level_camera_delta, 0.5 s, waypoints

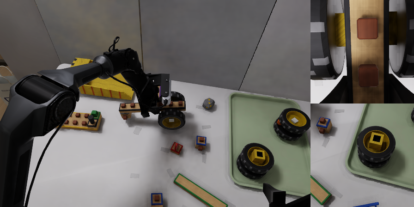R 277 474 161, -6 69 72, 100 0 9, 99. L 4 616 475, 40 92 -1, -6 1 -100, 31. Camera 693, 0 78 62, 100 0 0

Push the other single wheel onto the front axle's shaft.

R499503497498500501501 L504497495501503499469
